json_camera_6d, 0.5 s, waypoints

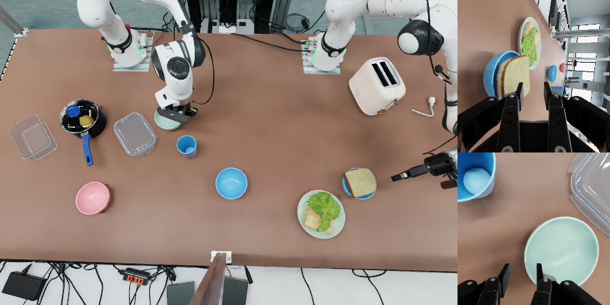R -211 -170 1033, -17 26 95, -94 -33 -8, 37. L 651 98 893, -88 38 29, -39 -22 -89, 32. Camera 1036, 0 -32 -95
{"right": {"position": [-0.211, -0.170, 1.033], "rotation": [-0.291, 0.909, -0.297, -0.941, -0.328, -0.084], "gripper": 0.037}, "left": {"position": [0.651, 0.098, 0.893], "rotation": [0.272, 0.901, -0.340, -0.391, -0.219, -0.894], "gripper": 0.032}}

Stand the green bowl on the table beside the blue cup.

{"right": {"position": [-0.211, -0.170, 1.033], "rotation": [-0.291, 0.909, -0.299, -0.941, -0.329, -0.084], "gripper": 0.036}, "left": {"position": [0.648, 0.080, 0.893], "rotation": [0.250, 0.921, -0.300, -0.394, -0.186, -0.900], "gripper": 0.032}}
